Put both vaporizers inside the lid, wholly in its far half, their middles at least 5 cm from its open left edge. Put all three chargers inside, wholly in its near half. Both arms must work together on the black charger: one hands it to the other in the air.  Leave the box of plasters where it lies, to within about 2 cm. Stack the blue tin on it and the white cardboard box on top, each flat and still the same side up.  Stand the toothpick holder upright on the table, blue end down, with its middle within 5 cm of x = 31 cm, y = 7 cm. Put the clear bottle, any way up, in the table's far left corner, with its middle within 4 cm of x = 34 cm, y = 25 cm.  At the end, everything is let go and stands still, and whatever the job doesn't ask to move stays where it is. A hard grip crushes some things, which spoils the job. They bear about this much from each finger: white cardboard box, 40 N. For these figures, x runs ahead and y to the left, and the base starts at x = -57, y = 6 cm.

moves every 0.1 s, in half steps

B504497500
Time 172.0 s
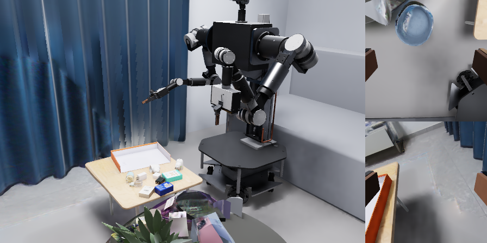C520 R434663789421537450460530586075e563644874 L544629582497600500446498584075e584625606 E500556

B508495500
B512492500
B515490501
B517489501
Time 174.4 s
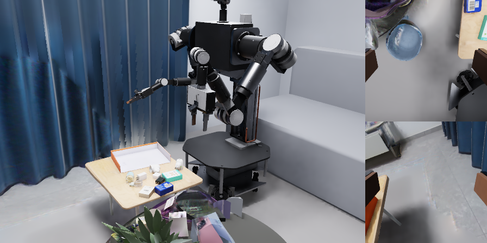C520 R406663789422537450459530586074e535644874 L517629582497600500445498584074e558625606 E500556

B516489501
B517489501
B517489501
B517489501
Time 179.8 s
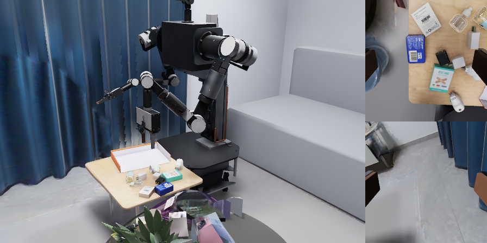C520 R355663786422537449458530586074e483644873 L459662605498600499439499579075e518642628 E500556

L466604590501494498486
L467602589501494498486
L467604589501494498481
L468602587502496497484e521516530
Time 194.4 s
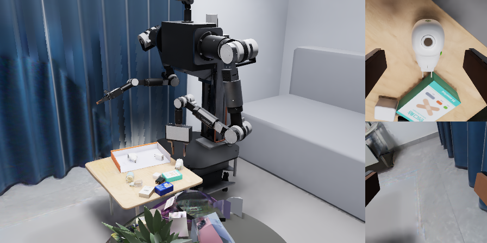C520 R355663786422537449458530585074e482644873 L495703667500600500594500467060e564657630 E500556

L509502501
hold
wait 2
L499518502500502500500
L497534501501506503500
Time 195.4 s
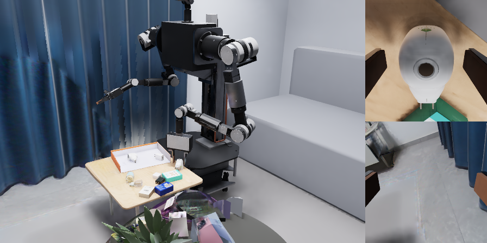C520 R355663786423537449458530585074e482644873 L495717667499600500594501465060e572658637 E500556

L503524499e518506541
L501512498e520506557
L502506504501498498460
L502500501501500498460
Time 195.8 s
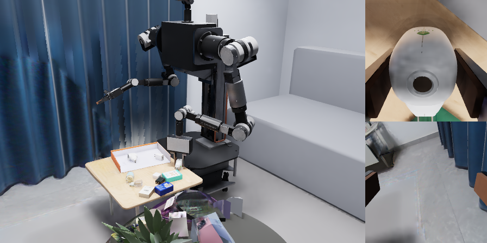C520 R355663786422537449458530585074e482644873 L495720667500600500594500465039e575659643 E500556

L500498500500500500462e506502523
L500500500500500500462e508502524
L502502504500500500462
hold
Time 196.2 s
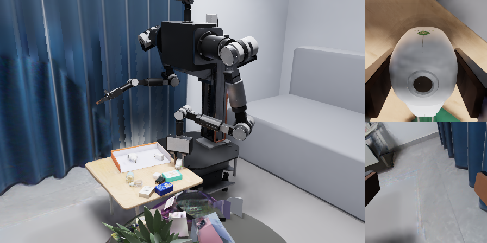C520 R355663786422537449458530585074e482644873 L495720667500600500594500465039e575659645 E500556

hold
hold
hold
hold
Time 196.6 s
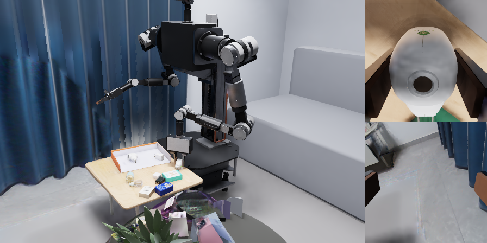C520 R355663786422537449458530585074e482644873 L495720667500600500594500465039e576659646 E500556

hold
hold
L498480499500500500506
L497460501
L465436506500496500500e457504543
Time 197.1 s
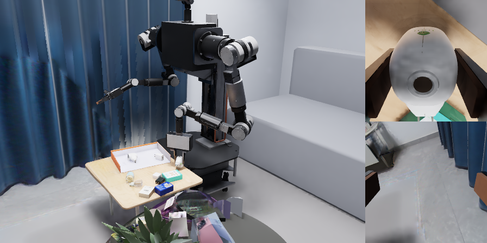C520 R355663786423537449458530585074e482644873 L494713667501600500594499465039e572659648 E500556

L436418510500494500500e421504560
L398446519501490503500
L370476521501488503500
L361490520502488501500
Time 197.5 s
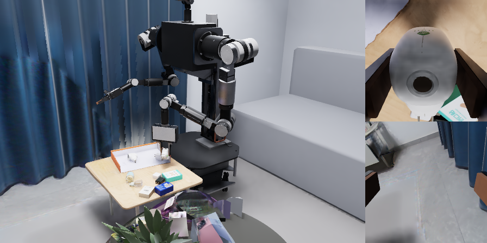C520 R355663786423537449458530585074e482644873 L472704671500600500596500472039e550658658 E500556

L361494520500486500500
L361496520500486500500
L361496520502488501500e372452482
L364500520499488502500e372442468
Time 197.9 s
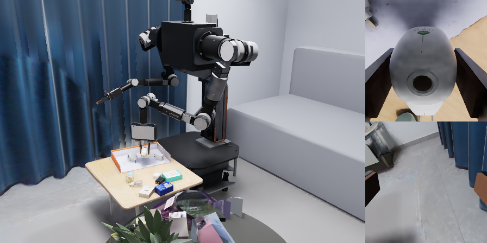C520 R355663786423537449458530585074e482644873 L442705676500600501598500482039e523649659 E500556

L364504512497488501500
L382524515500488500500
L401540515500490500500e403428483
L445530507e437450468
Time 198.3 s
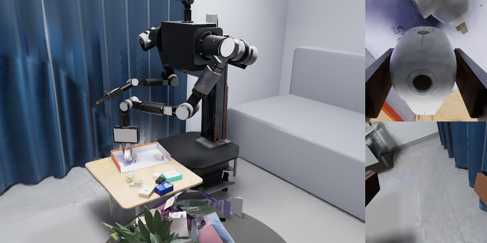C520 R355663786422537449458530586074e482644873 L419711680500600501599500489039e502635657 E500556

L477516494
L494510498
hold
hold
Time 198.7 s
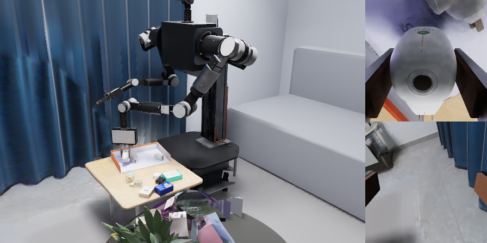C520 R355663786422537449458530586074e483644873 L418713679500600500599500489039e499633656 E500556

hold
L500510500
L500522500499498502500
L500526500
L502526501e493494488
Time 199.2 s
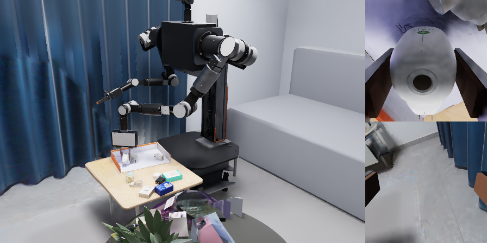C520 R355663786422537449458530586074e483644873 L417717680499600500600501490039e499633656 E500556

L502514501e494494484
L499504497
L498502499500500500514
L500500500500500500513
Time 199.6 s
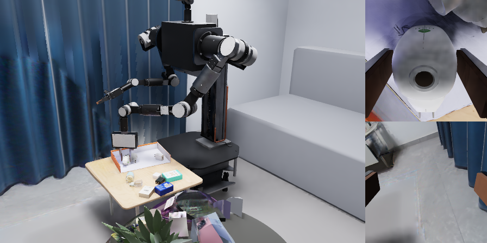C520 R355663786422537449458530586074e483644873 L417719679500600500600500490050e498632655 E500556

L500500500500500500505
hold
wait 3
L500482500
L500466500
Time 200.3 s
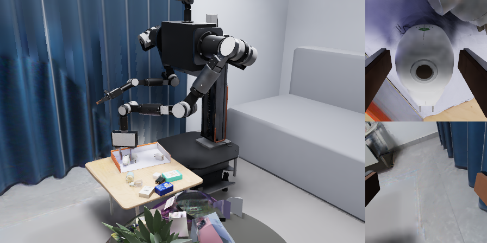C520 R355663786422537449458530586074e483644873 L417716680500600500599500490052e498633654 E500556

L500442500
L500422500
L512444489502490501500
L527472477500480500500
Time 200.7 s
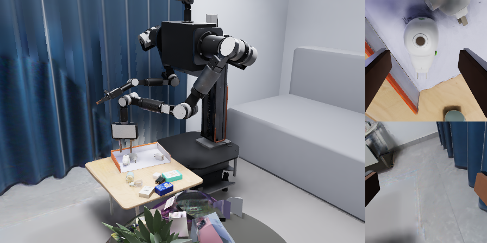C520 R355663786422537449458530586074e483644873 L420703678500600500600500495052e501635651 E500556

L558492452500462500500e554542459
L583500433500446500500e579556449
L595504422500440500500
L597504423500438500500
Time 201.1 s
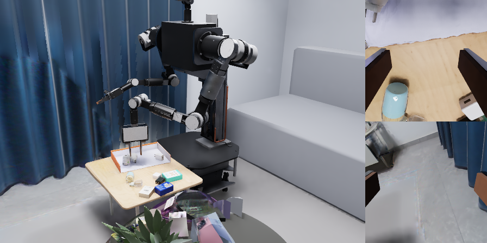C520 R355663786422537449458530586074e483644873 L437702663499600499593501536052e517646644 E500556

L600506422501438498500
L599504424503438499500e595538472
L596504427501440498500e593532473
L591502428500444500500
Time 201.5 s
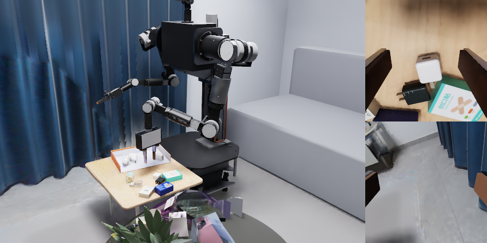C520 R355663786422537449458530586074e483644873 L458703646500600500566500575052e536654640 E500556

L564502451500462500500
L542504470500476500500
L519500486500488500500
L507500497
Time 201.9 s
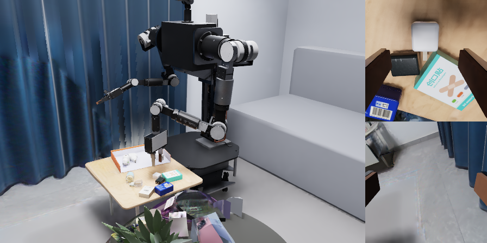C520 R355663786423537449458530585074e482644873 L466703641500600500554500584052e545656640 E500556

hold
hold
L497522501
L496542499
L500564500
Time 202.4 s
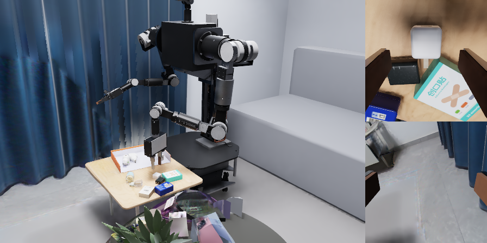C520 R355663786423537449458530585074e482644873 L465710641500600500553500585052e546656640 E500556

L503578499
L506566499
L503550499
L502530501
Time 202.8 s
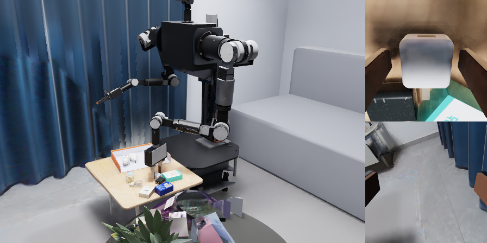C520 R355663786423537449458530585074e482644873 L465722641500600500553500585052e549657640 E500556

L503514499
L501506498500502500460
L500502500500502500460
L502500501500500500466
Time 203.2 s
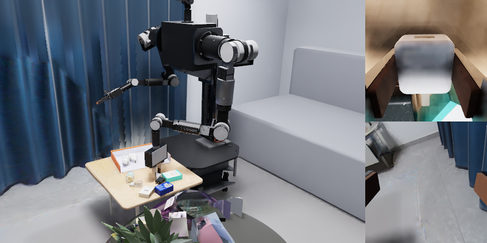C520 R355663786423537449458530585074e482644873 L465723640500600500554500584035e549657640 E500556

L502500501500500500466
L500500500501500498466
hold
hold
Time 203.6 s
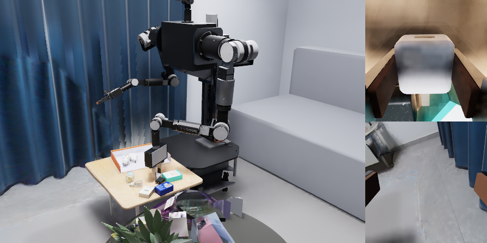C520 R355663786423537449458530585074e482644873 L465723641500600501554499584035e549657640 E500556

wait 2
L499480502500500500506
L499460504
L491450532500486500500
L483446558500470500500
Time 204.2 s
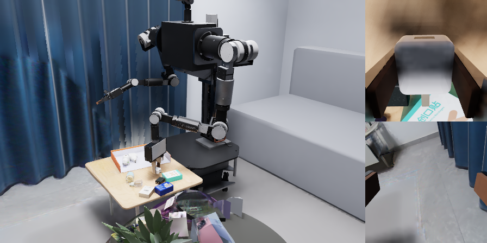C520 R355663786423537449458530585074e482644873 L464715645501600500547500588035e546657645 E500556

L472468596502456501500
L464492625502444501500
L465500635500440500500e464488589
L464500632500440500500e465484570
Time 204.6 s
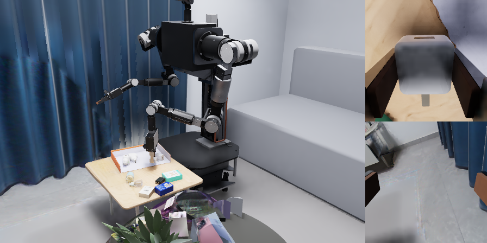C520 R355663786423537449458530585074e482644873 L457713671500600500505500600035e539655664 E500556

L468508613500450500500
L474514596503458499500
L487516556501474498500e482494505
L496518524500490500500e488504463
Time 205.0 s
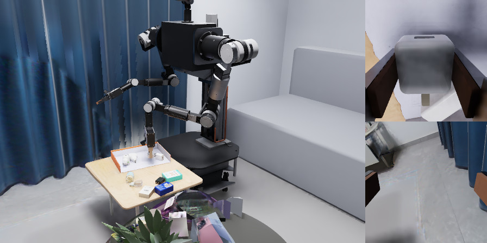C520 R355663786423537449458530585074e482644873 L452716688500600501479499598035e534652674 E500556

L497510501
hold
hold
hold
L500512500
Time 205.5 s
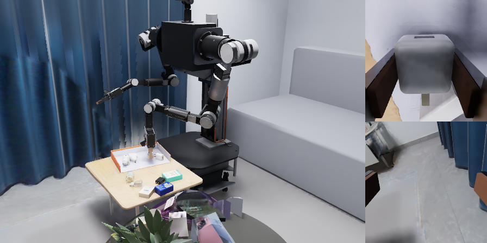C520 R355663786423537449458530585074e482644873 L452717688500600500479499598035e534653671 E500556

L503524499
L503526499e493504467
L500524500e490502462
L499514494
